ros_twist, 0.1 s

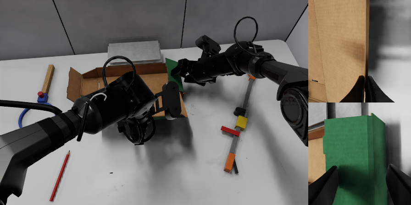R 498 -144 68, 43 57 -70, -1 -77 -63, 53. L 321 -2 134, 33 -1 -94, -94 1 -33, 2. Camera 12 -8 677, 54 -6 -84, -10 -99 0

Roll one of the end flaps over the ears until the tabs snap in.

right_twist: {linear: {x: -0.002, y: 0.051, z: -0.017}, angular: {x: -0.07, y: 0.04, z: 0.02}}
right_gripper: {position: 0.054}
left_twist: {linear: {x: 0.000, y: 0.000, z: 0.000}, angular: {x: 0.00, y: 0.00, z: 0.00}}
left_gripper: {position: 0.000}
